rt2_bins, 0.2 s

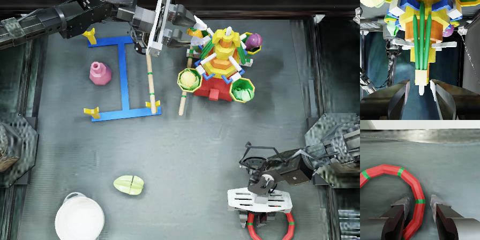R -191 -209 18, -50 3 -86, 5 100 0, 29. L 223 -69 252, -16 -95 -28, 99 -15 -4, 28. Camera -151 -21 908, 26 0 -97, 0 -100 0

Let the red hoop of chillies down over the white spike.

0 128 128 128 128 128 128 137 128 128 128 128 128 128 139
